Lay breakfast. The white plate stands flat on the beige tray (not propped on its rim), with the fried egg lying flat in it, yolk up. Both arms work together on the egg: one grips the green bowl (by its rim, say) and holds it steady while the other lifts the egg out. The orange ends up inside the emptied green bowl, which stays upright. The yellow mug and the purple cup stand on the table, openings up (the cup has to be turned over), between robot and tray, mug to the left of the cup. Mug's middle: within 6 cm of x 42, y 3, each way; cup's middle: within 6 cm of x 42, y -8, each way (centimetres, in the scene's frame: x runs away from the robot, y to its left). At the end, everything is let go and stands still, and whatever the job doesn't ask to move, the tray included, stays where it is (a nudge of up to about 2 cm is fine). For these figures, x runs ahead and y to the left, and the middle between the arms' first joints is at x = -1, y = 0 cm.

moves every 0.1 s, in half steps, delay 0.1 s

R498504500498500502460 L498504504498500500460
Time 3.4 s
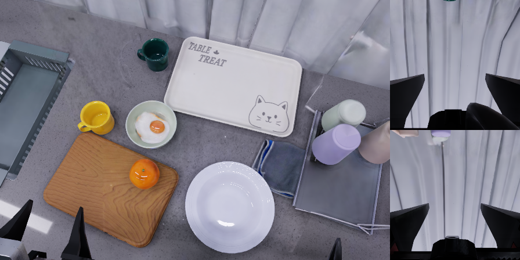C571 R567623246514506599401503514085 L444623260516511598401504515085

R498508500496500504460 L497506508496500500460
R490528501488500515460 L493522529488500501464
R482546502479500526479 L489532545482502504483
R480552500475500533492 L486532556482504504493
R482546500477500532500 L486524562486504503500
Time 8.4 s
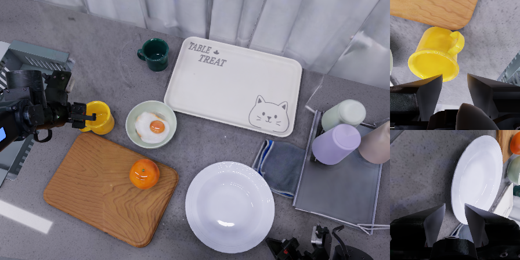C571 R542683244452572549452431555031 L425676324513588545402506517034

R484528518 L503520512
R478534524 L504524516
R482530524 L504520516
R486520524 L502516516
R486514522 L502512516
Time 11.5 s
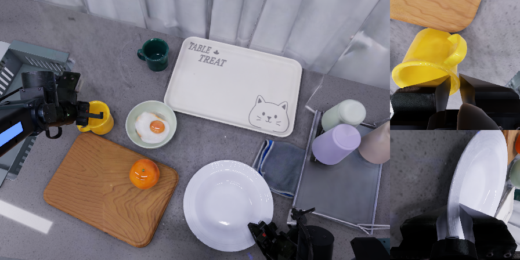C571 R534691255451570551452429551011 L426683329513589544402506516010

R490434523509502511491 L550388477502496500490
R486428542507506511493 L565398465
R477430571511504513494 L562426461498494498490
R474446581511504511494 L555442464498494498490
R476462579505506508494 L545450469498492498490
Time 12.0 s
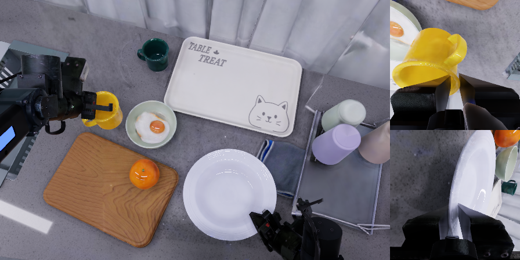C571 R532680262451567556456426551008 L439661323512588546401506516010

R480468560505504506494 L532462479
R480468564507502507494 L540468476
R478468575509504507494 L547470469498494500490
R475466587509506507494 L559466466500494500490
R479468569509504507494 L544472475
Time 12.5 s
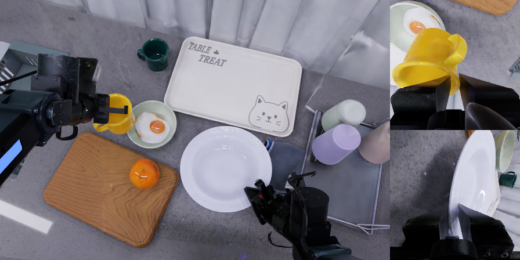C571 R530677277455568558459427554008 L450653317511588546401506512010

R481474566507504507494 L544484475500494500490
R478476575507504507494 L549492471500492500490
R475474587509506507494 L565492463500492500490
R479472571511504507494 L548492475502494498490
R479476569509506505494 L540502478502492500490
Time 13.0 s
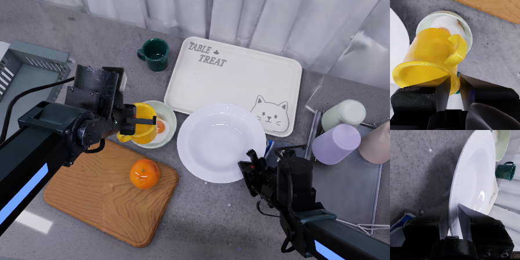C571 R527676292458568561463427557008 L464650309510589545401506510010

R478478579507508505494 L544512475502492500490
R475474589509510507494 L561516470502494500490
R480474564511506507494 L542506482504494498490
R482476564509508507494 L535514486504492500490
R478478579509510507494 L537526484504492502490
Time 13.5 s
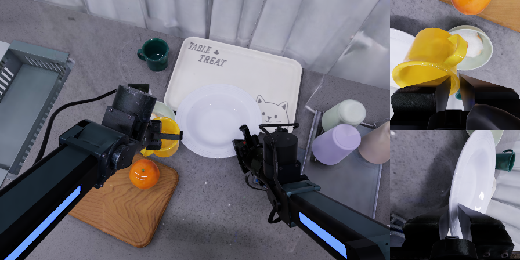C571 R524676305464568564466427559008 L475654303508589545400506506010

R475474591511512507494 L552536475502494500490
R481472566509508507494 L535524484
R482476564509512507494 L529526489504494500490
R480478576509516507494 L531538489504492500490
R477476591509520505494 L544550479502494500490
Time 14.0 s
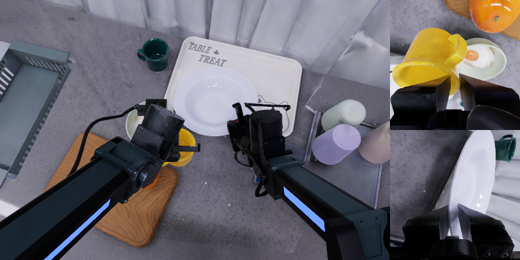C571 R521677320470568567472427562008 L484662298507589546400506503010

R483474570509514507494 L531534487
R487480554509512507494 L517522494504494500490
R489488547509512505494 L512520499504494502491
R485496550509510505494 L516530494
R483496550511508507494 L516532494
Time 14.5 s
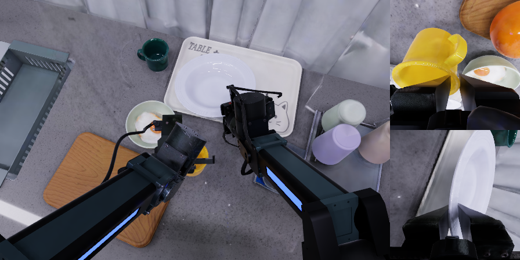C571 R520679331479568570480427565008 L491671295506589546400506501010

R484494544511506507494 L510526497
R490494537511502505494 L504522502
R490490535511500505494 L500518504
R489488531511500507494 L498516502
R489486529511500507494 L498512502
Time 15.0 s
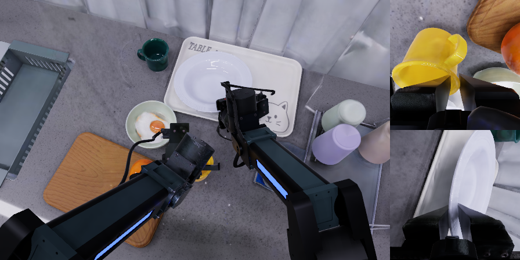C571 R518684336481568570482427566008 L494678293506589546400506501010

R489486529511500505494 L498512502
R489484529511498505494 L498512502
R491484529511498505494 L498512502
R491482527511498507494 L496506502
R492480521511498505494 L496502502
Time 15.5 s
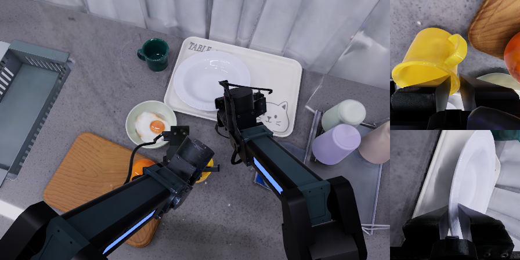C571 R518686339482568571482427566008 L494682293506589546400506501010

R492478517511498505494 L496498502
R492478517509498505494 L496496502
R492478517509498505494 L496496502
R494478517509498505494 L496498502
R493480515509498505494 L496498502
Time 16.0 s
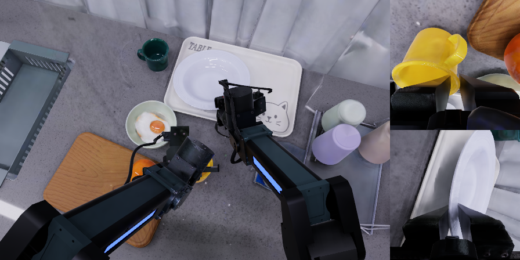C571 R517686340481568571482426565008 L494682293505589546400506500010

R495484513508500503494
R499488508
R500494504
hold
hold
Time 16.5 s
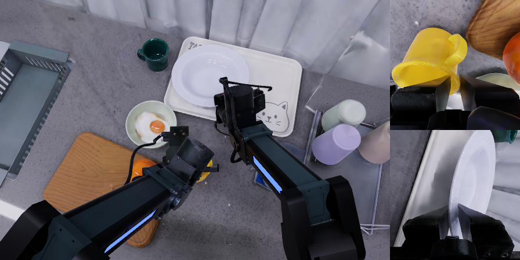C571 R517684341480565573483424563008 L494682293505588547400505500010

R500504504 L502504500
R503510506 L502510500
R503514506 L500514500
R505518506 L500518498
R502510504 L500512498
R502504502 L500508498
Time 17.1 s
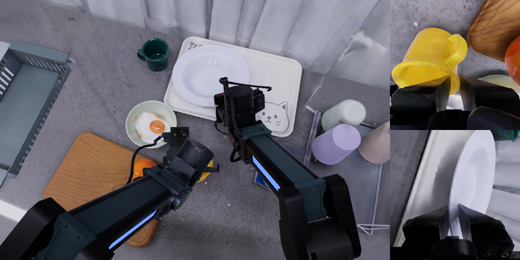C571 R517686342480564574484424562008 L494684294505588547400505500010

L500504498
L498504500
L498504498
L500504498
L500504498
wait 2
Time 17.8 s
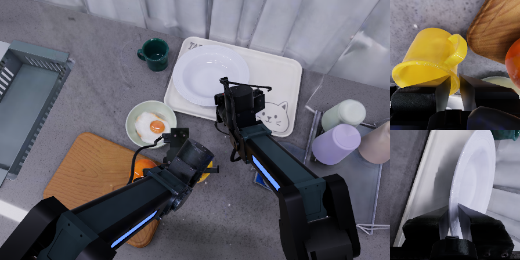C571 R517686343480564574484423562008 L494685293505588547400505500010

hold
R498500498498500500540 L500500500500500500540
R498500498498500500540 L500500500500500500540
R500504496498500500538 L500496500500500500540
R501510492496500500518 L500490500500500500540
R501510492496500500506 L488464505496494498528
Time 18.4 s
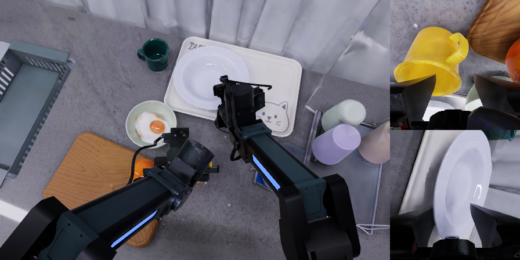C571 R517685343480563575484423561052 L494684294505588547400506500060

R500506496 L477440512494488497513
R500504496 L481450510494490497500
R506494477 L465480516489486495500
R512486459 L448498523483480494500
R509482469 L452500525487482493500
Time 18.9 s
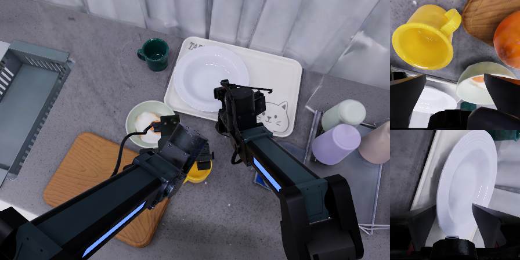C571 R518686339480565573484424563056 L489675298503590544401508491080

R499476472506494495500 L456500521487482493500
R494476462507488491500 L460500520485482491500
R469474469510480483500 L453500527483476490500
R446472483516472476500 L448500525483474490500
R438482488517468472500 L456502521481474490500
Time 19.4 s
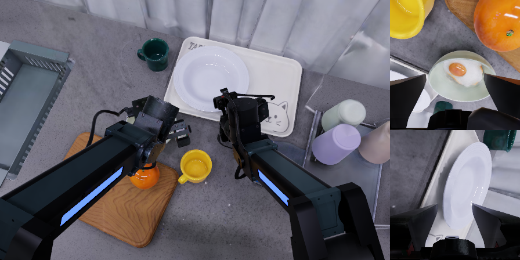C571 R515680332477563574474423558056 L477674306501593537405512472080

R445488490517468472500 L460500518481474488500
R455494491517470470500 L463502516481472488500
R457496490519470470500 L463502514481472490500
R457500490519470470500 L467502509481472490500
R459502492517470472500 L469500507481472488500
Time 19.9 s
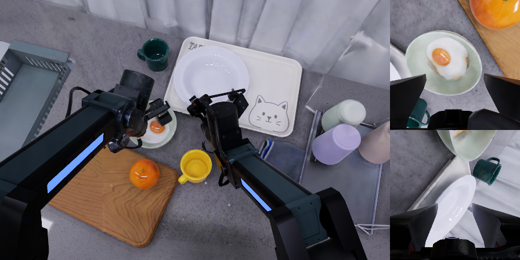C571 R502677330470558576446424537056 L467674312501597526415514449080

R465504494517470470500 L473500507483472488500
R465504492517468470500 L475502507481472490500
R465502494517468472500 L478502504481472490500
R465504492517468472500 L478502502481472488500
R469504493517468472500 L480502502481472488500
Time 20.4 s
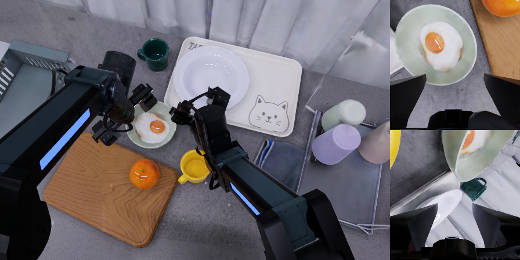C571 R493676328464555575425435512056 L460673317504599515430513430080

R473504493515468472500 L482502500481474490500
R483504496510478481500 L489502493485482493500
R485506493508480483500 L493502493487484493500
R483508492510480481500 L494502497487482491500
R483508492510478481500 L490502497487482491500
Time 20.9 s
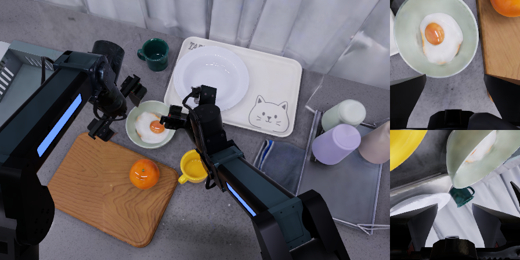C571 R489676328458554573415448490056 L457673319507599507444510418080

R481506494510476481500 L489502493487484493500
R483506494512474479500 L493502495487486493500
R485508493510478481500 L497502494489490495500
R491510495505488487500 L499502490492494497500
R495510494500494496500 L501502490494498497500
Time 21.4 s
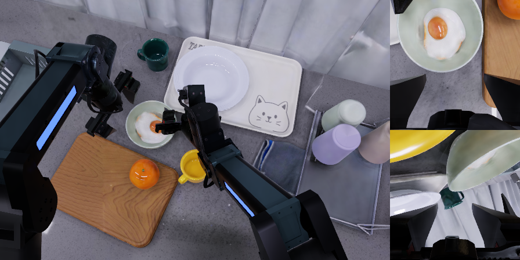C571 R486675327454554571412461472056 L455673320511599503453507412080

R497510494 L501502492
R498510496 L499502492
R500510496 L499502492
R500508496 L499502494
hold
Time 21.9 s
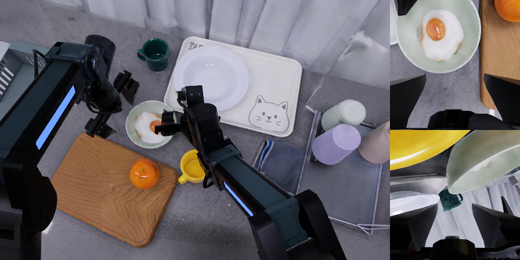C571 R485676326453554570412462471056 L455673319512599501454506411080

hold
hold
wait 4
R498510502500500500475 L519506504
R496520504500500500475 L531512507
R496522504502500500486 L535514506
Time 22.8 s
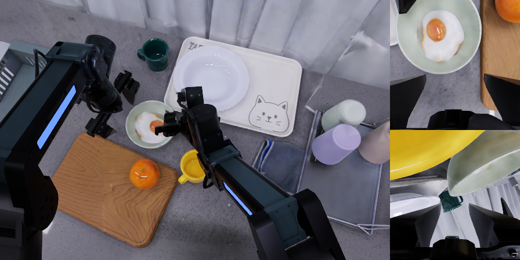C571 R485678326453555569412462471039 L456674320512599501454506411080

R497516506 L533510505
R495508507 L525506506
R495504507 L517506504
R496504504 L514506503
R496506504 L514506503
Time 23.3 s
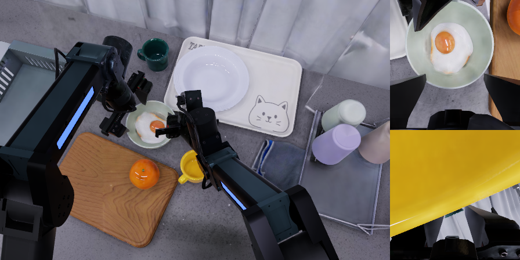C571 R485682327453555569412462471031 L463676321512599501454506412080

R496506504 L514504503
R496506504 L514504503
R498500504 L510504501
R498498502 L504502500
R498496502
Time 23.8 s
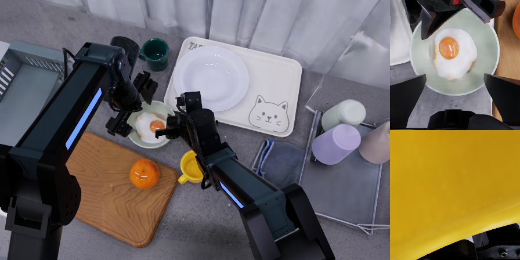C571 R484684327453555569412462471031 L466677322512599500454506412080

R498496502
R498496502
R498496502
hold
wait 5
R500500500500500500475 L512528495496502502500
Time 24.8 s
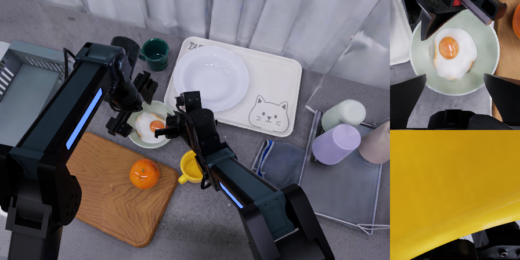C571 R484684327453554570412462470031 L466677322512599500454506411080

R500500500500500500475 L523550490494502505500
R500500500500500500488 L525560485492502505500
L523548490494500503500
L512528497
L502522502498500502500
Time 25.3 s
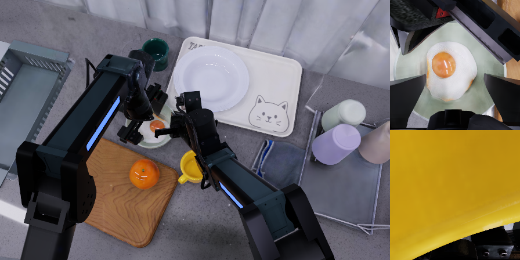C571 R484684327453554570412462470007 L470688319509599495453500412080

R500498500500500500505 L500522504
L502526496
L502520496
L502516502498500500500
L500514500
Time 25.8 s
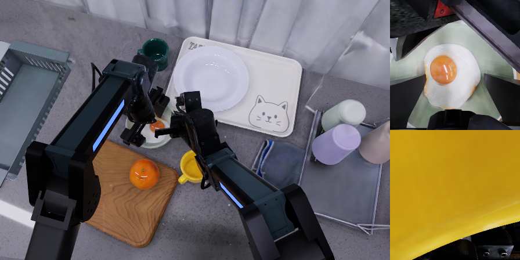C571 R484684327453554570412462470007 L471692319508600495452499412080

L500516496
L500514498
L500516498
L500510498
L500510498
